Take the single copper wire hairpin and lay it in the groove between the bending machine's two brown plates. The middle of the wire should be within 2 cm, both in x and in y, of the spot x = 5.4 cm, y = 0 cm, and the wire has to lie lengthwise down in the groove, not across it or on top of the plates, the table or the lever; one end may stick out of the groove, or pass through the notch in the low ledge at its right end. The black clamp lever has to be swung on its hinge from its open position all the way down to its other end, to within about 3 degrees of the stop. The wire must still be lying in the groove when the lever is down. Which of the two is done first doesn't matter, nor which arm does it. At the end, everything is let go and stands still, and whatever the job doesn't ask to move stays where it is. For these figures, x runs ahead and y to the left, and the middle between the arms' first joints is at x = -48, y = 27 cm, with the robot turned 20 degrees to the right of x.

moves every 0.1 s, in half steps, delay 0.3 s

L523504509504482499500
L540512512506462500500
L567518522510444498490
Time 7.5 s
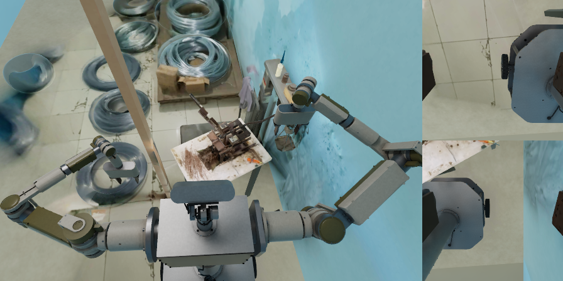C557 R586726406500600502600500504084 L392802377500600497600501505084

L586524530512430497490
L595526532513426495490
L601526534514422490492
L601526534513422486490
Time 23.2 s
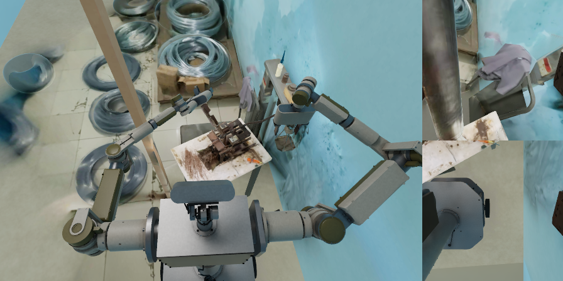C557 R586726406500600502600500504084 L493759501530544585585447498085

L554466435506528523500
L557466430508530523500
L562468427508532523500
L564472426508532523500
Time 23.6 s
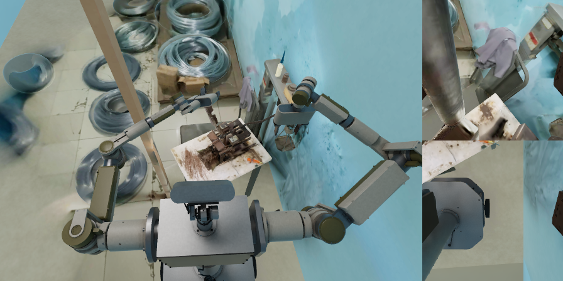C557 R586726406500600502600500504084 L503750489538547579591465477085

L571476420505532521500
L573480415505532519500
L580490410506532517500
L584500407506528515500
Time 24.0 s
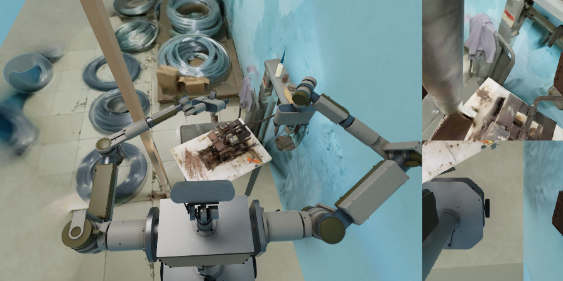C557 R586726406500600502600500504084 L513745476546551573588482457085

L588516401503526512500
L592530400501524510500
L589552403498520507500
L584568409495516505500
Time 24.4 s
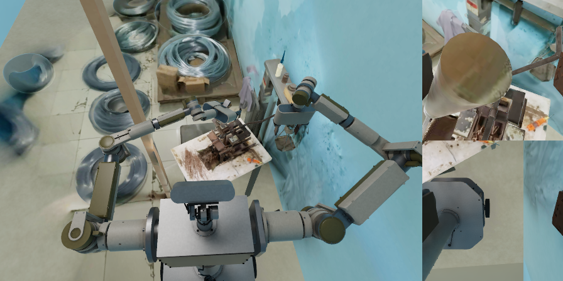C557 R586726406500600502600500504084 L530742457554555564578496437085

L573586420495514503500
L566596428494514501500
L548588445492510502500
L533574459492506502500
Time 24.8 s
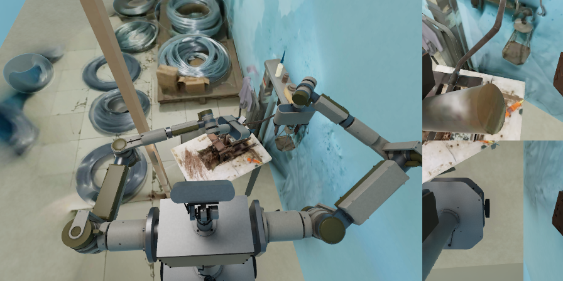C557 R586726406500600502600500504084 L551755435561559554566501425085

L522558472494504500500
L515548480496504499500
L513544484
L511544487496502501500
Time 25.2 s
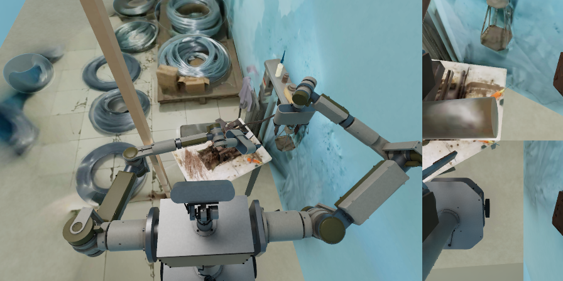C557 R586726406500600502600500504084 L560772425563562547560498420085

L507536488498504500500
L504530493
L503518495
L501504498
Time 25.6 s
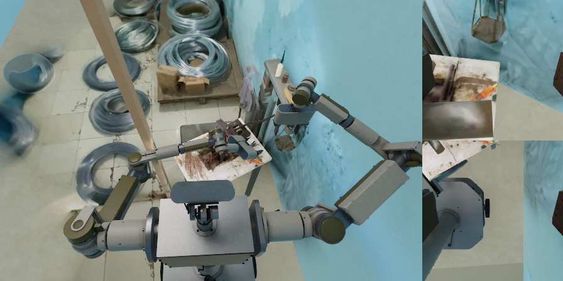C557 R586726406500600502600500504084 L562780422564562544558497419085

hold
hold
L498492499
L498484499
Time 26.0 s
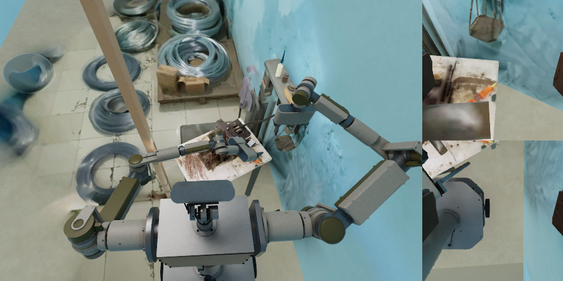C557 R586726406500600502600500504084 L563783421565562544556499417085

L500470498
L498458500
L489438497
L479426489
L476430487
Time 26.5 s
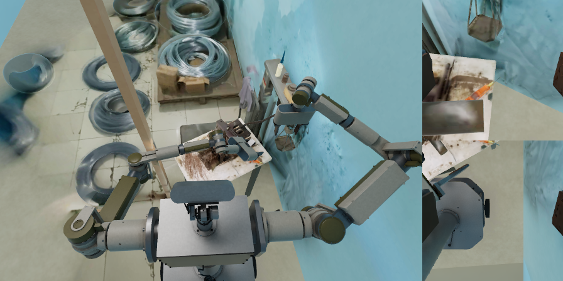C557 R586726406500600502600500504084 L563780420565563543557496418085

L474440488
L486466493
L496492501
hold
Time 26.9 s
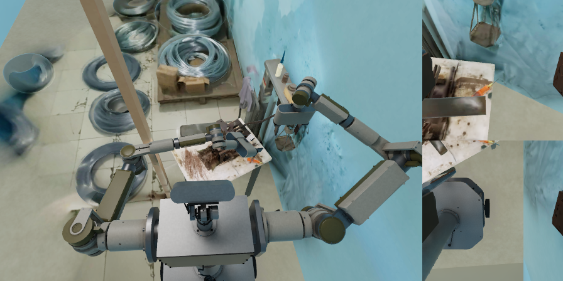C557 R586726406500600502600500504084 L559766417565563543557496418085

hold
hold
hold
hold
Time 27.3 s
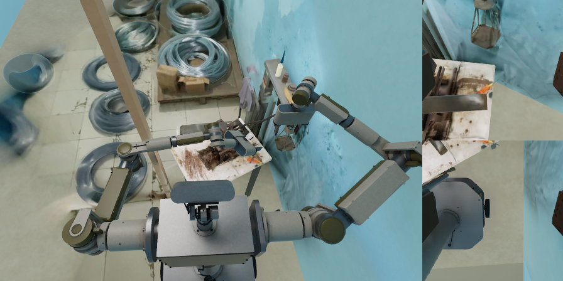C557 R586726406500600502600500504084 L558763417565563543557497418085

hold
hold
hold
hold
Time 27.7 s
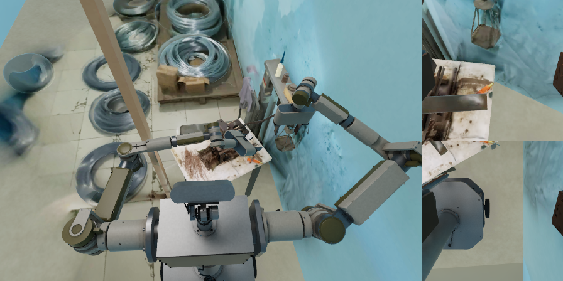C557 R586726406500600502600500504084 L558763417565563543557497418085

hold
hold
hold
hold
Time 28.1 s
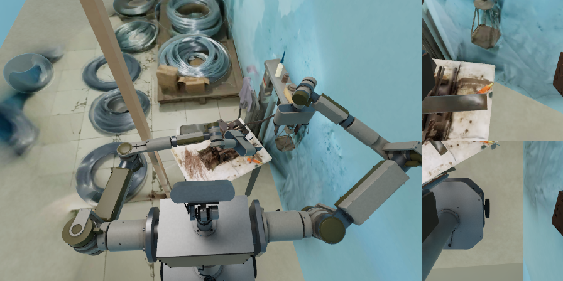C557 R586726406500600502600500504084 L558763417565563543557497418085

done
